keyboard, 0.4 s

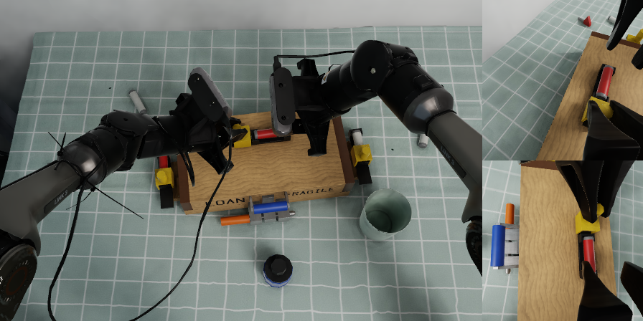R 46 713 360, -52 85 12, -12 -21 97, 32. L -30 733 355, 68 63 37, 48 0 -88, 15. Camera 849, -3 93 38, 100 3 0

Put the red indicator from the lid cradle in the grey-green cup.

R> a8 f23 w2 x1 L> d2 r1 e1 x15
